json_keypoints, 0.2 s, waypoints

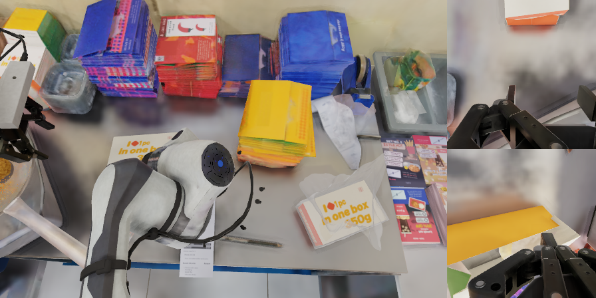R 385 223 84, 22 61 -76, -27 79 55, 0. L 422 416 152, 2 -26 -96, -100 -9 0, 72. Camera 152 3 753, 41 1 -91, 4 -100 1
{"right": {"points": [358.0, 149.5, 175.6, 387.5, 214.7, 78.8, 382.0, 230.7, 89.9]}, "left": {"points": [419.4, 447.9, 267.5, 375.8, 411.9, 152.0, 467.9, 420.5, 151.6]}}

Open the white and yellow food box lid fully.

{"right": {"points": [371.1, 155.7, 189.1, 399.4, 218.5, 90.3, 394.2, 234.8, 101.2]}, "left": {"points": [419.6, 448.9, 267.5, 376.5, 411.9, 152.2, 468.2, 420.3, 152.0]}}
